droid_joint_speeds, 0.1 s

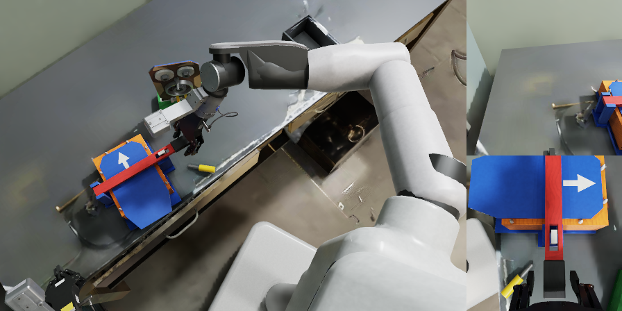R joints 49 58 -58 -93 29 46 48, 466 -200 89, 23 41 -88, 87 -49 0, 49. L joints -42 64 65 -110 -74 20 19, 527 194 140, 77 -33 -55, -41 -91 -3, 0. Camera 193 22 965, 16 -28 -95, -87 -49 0

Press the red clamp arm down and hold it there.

[0.05, 0.31, 0.12, -0.27, 0.12, 0.08, 0.11, 0.30, -0.11, -0.75, -0.15, 0.18, 0.34, 0.83, 0.00, 1.00]
